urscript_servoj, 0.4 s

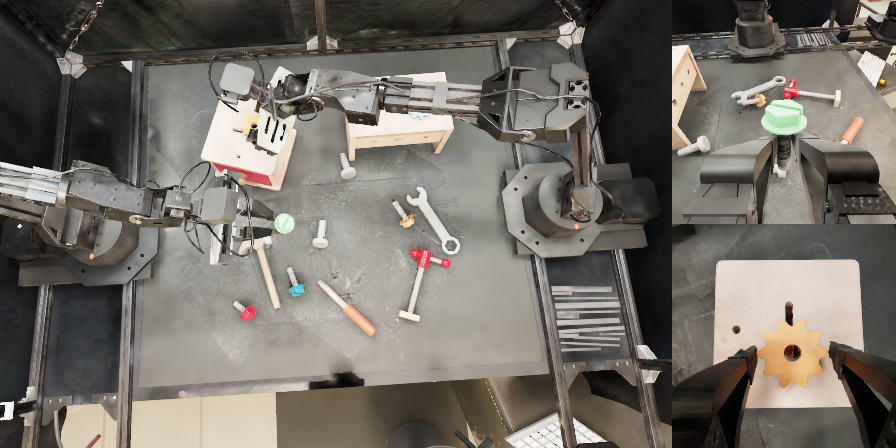R joints -16 29 -19 -2 42 2, 170 136 151, 17 59 -79, 96 -27 1, 55. L joints -8 -25 57 -15 -6 17, -40 92 196, -10 -90 -43, -99 11 -1, 9. Camera -216 2 931, 23 -1 -97, -6 -100 0
servoj([-0.2719, 0.5116, -0.3258, -0.0364, 0.7299, 0.0414]) # right
rq_move(21) # right
servoj([-0.1470, -0.4374, 0.9881, -0.2635, -0.1005, 0.3051]) # left
rq_move(215) # left

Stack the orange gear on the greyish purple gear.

servoj([-0.2706, 0.5169, -0.2990, -0.0407, 0.6924, 0.0471]) # right
rq_move(68) # right
rq_move(255) # left
